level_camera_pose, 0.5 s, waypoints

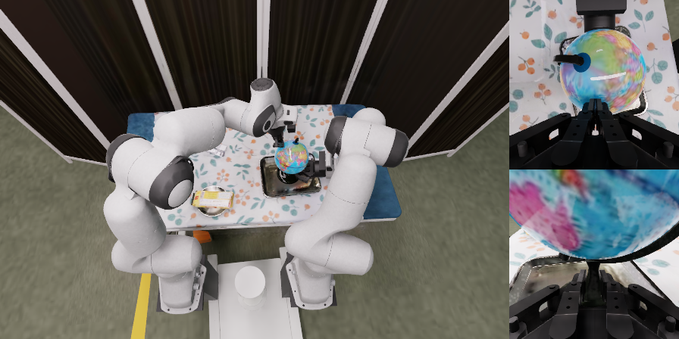R 153 1192 611, -97 24 9, 10 -1 100, 17. L 98 1003 633, 24 97 -4, -12 -1 -99, 2. Camera 1235, -1 89 46, 100 1 0
R538798403403524509510499600017 L524751408524597496488499401002

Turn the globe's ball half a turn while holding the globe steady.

R539799400403524507507501600000 L527754415525597494441510420000
